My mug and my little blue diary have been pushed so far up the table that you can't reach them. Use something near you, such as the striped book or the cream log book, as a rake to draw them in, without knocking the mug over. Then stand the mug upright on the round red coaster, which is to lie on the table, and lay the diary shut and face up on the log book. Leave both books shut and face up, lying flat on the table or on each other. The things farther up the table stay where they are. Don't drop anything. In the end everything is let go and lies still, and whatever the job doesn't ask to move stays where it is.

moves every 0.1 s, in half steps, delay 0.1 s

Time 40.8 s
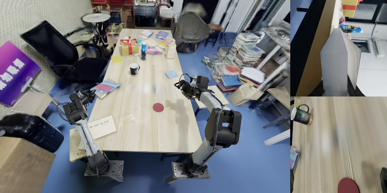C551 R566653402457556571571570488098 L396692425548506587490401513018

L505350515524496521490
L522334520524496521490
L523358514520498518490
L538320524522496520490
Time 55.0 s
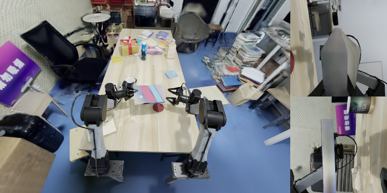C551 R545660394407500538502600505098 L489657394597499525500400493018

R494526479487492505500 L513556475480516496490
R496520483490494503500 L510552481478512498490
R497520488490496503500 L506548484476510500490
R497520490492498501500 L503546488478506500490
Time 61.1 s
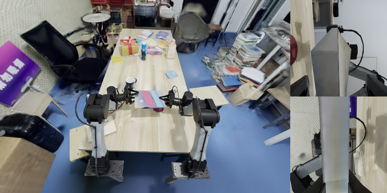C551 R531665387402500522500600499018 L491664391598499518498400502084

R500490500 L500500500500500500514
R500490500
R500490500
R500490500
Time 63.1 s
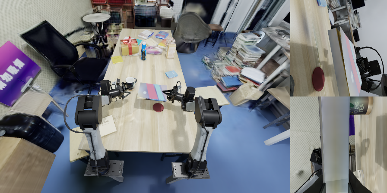C551 R538662400408503540502600497018 L477661403587516546527405482098

R558518582498536496490 L493494509529494535500
R549526567498530496490 L495490512527498527500
R553542570492530497490 L493492507527500529500
R557552574488532497490 L494498501523500532500
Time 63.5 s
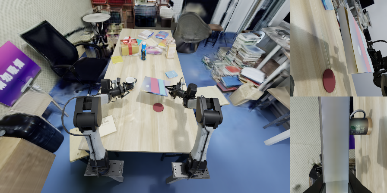C551 R544658410415504552504600499018 L477661403584524549539411476098

R564550585490536497490 L494498499524500537500
R554542566494530495490 L495490506525502529500
R557540568494530495490 L492490503525504529500
R559540574492532495490 L490498495521504532500
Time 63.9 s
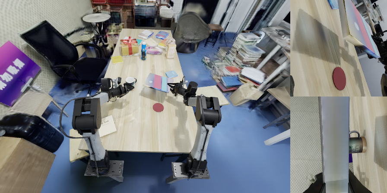C551 R550660419423507563505600496018 L476661401580532551551419471098

R564542585494536495490 L491500491520506536500
R556542566494530495490 L494494497521506528500
R560544566494530497490 L494492497521508528500
R563542573494532497490 L493500489517510532500
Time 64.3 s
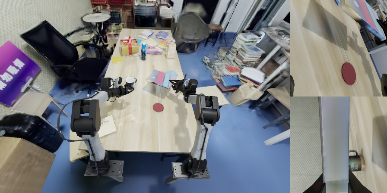C551 R557661430434510574507600493018 L475661399576541550562429466098

R568540585494536495490 L491500485518512536500
R558540564494530497490 L492494495519510528500
R562540565494532495490 L491492493519512528500
R563540571494532497490 L491498485515512530500
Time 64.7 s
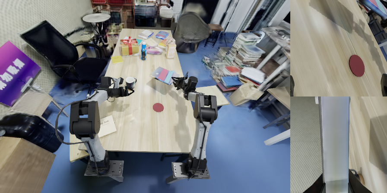C551 R563661440445512583507599490018 L474661396572550549569439460098

R570538584494536495490 L490500479517516534500
R558538562496530496490 L493496489517512526500
R560538560496530496490 L493494487517516528500
R561538569496532496490 L492498479511516529500
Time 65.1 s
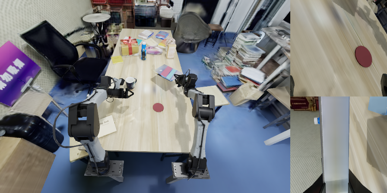C551 R569662449457515589508599487018 L473661392568557547573449455098

R568536581496536496490 L491500473513520533500
R556538560496530498490 L491496487515516526500
R555536556498530498490 L491496487514518524500
R552536558498528498490 L492498481510518523500
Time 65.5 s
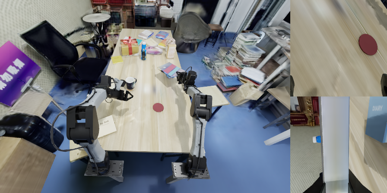C551 R576663459470517594508598484018 L472661387564564543576460448098

R552534560498528498490 L492498479510518523500
R551536551498526498490 L491494485512516521500
R544536543498522498490 L493496489510516519500
R531532527500516500490 L493498485508516519500
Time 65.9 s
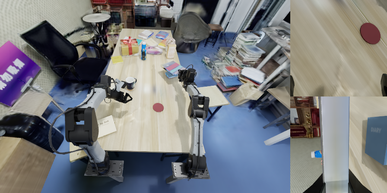C551 R582663467482519596509598482018 L471661383560570540575468443098

R520530516500510500490 L494500483506516517500
R515530510500506502490 L495498485506514517500
R511530509 L495496487507514515500
R509534507 L495496487507514515500
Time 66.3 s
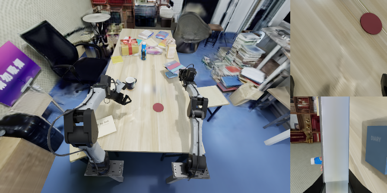C551 R584663469486519597509598482018 L470661380556574537574475437098

R509536507 L495498487507514515500
R510534505 L495498489505514513500
R508522503 L496498496505510509500
R504502502 L498500500505508507500
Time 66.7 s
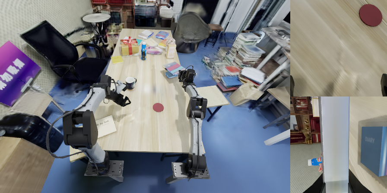C551 R584668469487521597508598480018 L470660377554577535572479434098

R502486502 L500500502504506504500
R502480502
R502486500
hold
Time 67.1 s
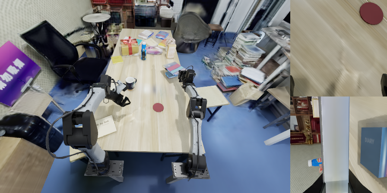C551 R585668470487519597507598482018 L470660377553577535571482432098

hold
hold
L500504500
L500506500
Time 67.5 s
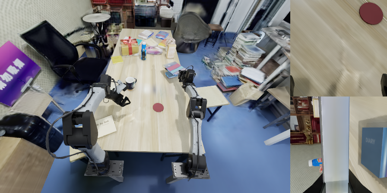C551 R585668470487519597507598482018 L470659377553577535570483431098

L500506500
L500506500
L500504500
R498518502494500497490 L500506500
R498534504490500495490 L500504500
R497560508487500493490 L500504500
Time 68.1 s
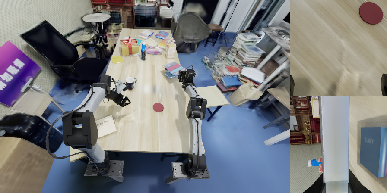C551 R585669469487522597507597478018 L470659377553577535570483431098

R499580512485500490490 L500504500
R501578508487500491490 L500504500
R500576504491500491490 L500504500
R498564502497500494490 L500504500
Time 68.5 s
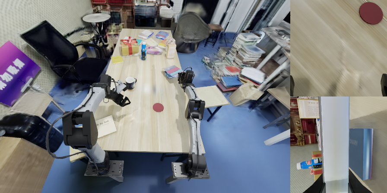C551 R585677470488528595509596473018 L470660377553577535570483431098

R496538496493502493490
R493534485485506490490
R491524471473510487490
R488504459463512486490
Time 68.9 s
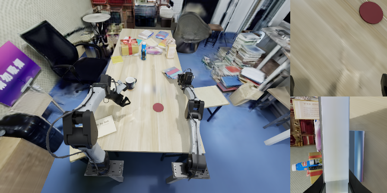C551 R585679470491530595511595471018 L470660377553577535570483431098

R487496448457516486490
R490498443457518486490
R491500435457522486490
R491500429455524485490
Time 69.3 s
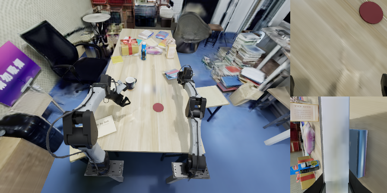C551 R583672464498545589513588455018 L470660377553577535570483431098

R492500421455526485490
R492500417455530487490
R493506411457532490490
R493508409461534490490
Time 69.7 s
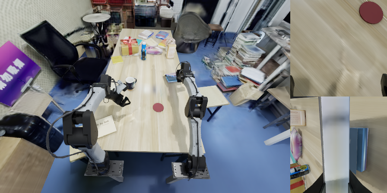C551 R579665453510561579510578438018 L470660377553577535570483431098

R500518424469528493490
R500524420469526493490
R501528410464526494490
R499524407464524494490
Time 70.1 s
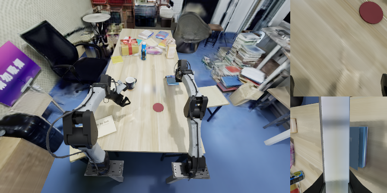C551 R576660443519569570504571429018 L470660377553577535570483431098

R502526402462518494490
R504528400460512494490
R508526400460508494490
R507530396465504492490
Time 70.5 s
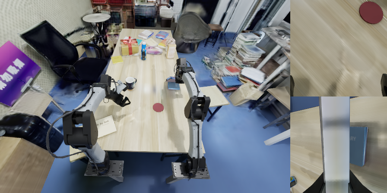C551 R575657431524577559497562421018 L470660377553577535570483431098

R505538394469502493490
R503542396470502495490
R501542394472502495490
R501546392476502496490
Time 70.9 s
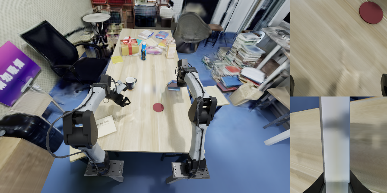C551 R575655417525581553497555417018 L470660377553577535570483431098

R499546395478500496490
R499546391478500496490
R498526401488500497490
R500518401488502497490
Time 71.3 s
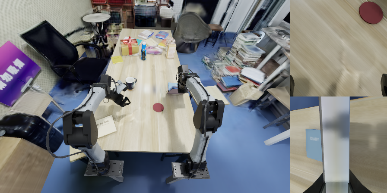C551 R575658401525584548498550414018 L470660377553577535570482431098

R500518401490502497490
R500518401490502497490
R500518403490502497490
R500516403490502497490
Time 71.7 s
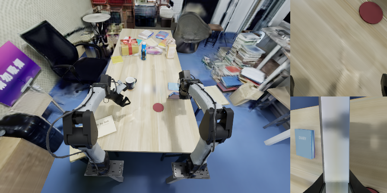C551 R575658388525584548498550413018 L470660377553577535570482431098

R500516401492502497490
R501518408492502495490
R502516406492502495490
R502516404492502495490
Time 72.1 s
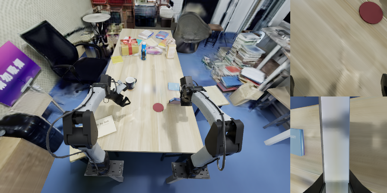C551 R574658376524585548498550413018 L470660377553577535570482431098

R505514408492502495490
R508514406493502493490
R506516402493504493490
R508518406491504493490
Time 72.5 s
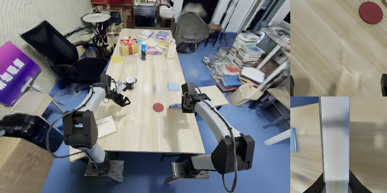C551 R573657363523585548498550413018 L470660377553577535570482431098

R509516408493504493490
R511514411493504491490
R513516415493504491490
R513496447493506489490
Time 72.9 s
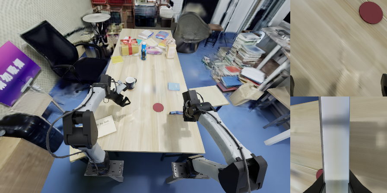C551 R572657349522585548498549413018 L470660377553577535570482431098

R517476474493506489490
R515458475509506489490
R513440475531506491490
R512454477527506491490
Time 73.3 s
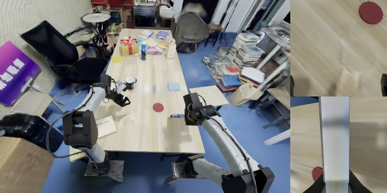C551 R572652343522584549498551414018 L470660377553577535570482431098

R518482484513508489490
R519516494495508487490
R516526498489506487490
R515526495489504489490
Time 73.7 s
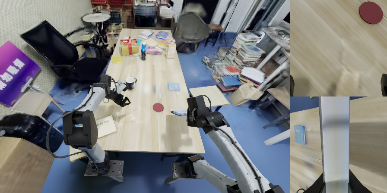C551 R572645341522577560497562421018 L470660377553577535570482431098

R515524495491504489490
R513520495493504489490
R508512497495502493490
R504506498
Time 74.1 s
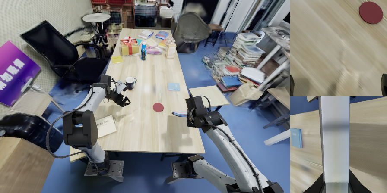C551 R573647341526578557498560420018 L470660377553577535570482431098

R502504496
R502504496
hold
hold
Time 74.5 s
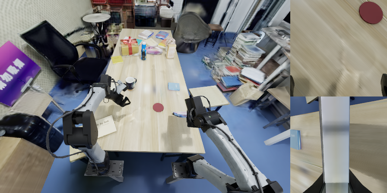C551 R574648341527578556498559419018 L470660377553577535570482431098

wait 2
R500492520504500500490
R498484538506502499490
R499478566510502499490
R501468585514502499490
R502452595518502500490
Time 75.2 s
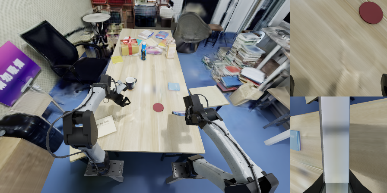C551 R573650346528578556497559419018 L470660377553577535570482431098

R500454597518502500490
R500462597516500500490
R500466597514500499490
R502468597512500499490
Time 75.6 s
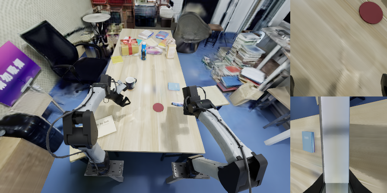C551 R574647361529574560496564423018 L470660377553577535570482431098

R500468600512498501490
R500468600512498501490
R498470600514498503490
R496470602514498503490
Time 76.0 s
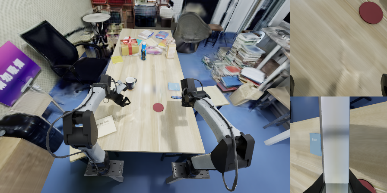C551 R574647375531573561496565424018 L470660377553577535570482431098

R496470602514498503490
R497470604514498503490
R497468604514498503490
R497468604514496503490
